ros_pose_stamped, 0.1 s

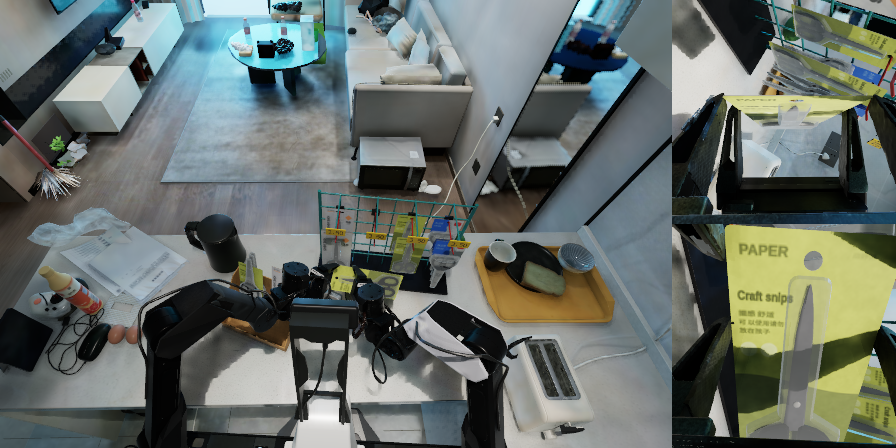R 394 -50 240, 86 28 -42, 47 -17 86, 82. L 393 1 251, 67 -57 -48, 47 -17 86, 83. Camera -43 -19 1051, 62 2 -79, 6 -100 1
right_pose: {position: {x: 0.3938, y: -0.0501, z: 0.2397}, orientation: {x: 0.595, y: 0.595, z: 0.482, w: 0.244}}
right_gripper: {position: 0.0823}
left_pose: {position: {x: 0.3927, y: 0.0015, z: 0.2508}, orientation: {x: 0.745, y: 0.429, z: 0.172, w: 0.481}}
left_gripper: {position: 0.0825}

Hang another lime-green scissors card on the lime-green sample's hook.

right_pose: {position: {x: 0.3938, y: -0.0501, z: 0.2397}, orientation: {x: 0.596, y: 0.595, z: 0.482, w: 0.244}}
right_gripper: {position: 0.0414}
left_gripper: {position: 0.0481}
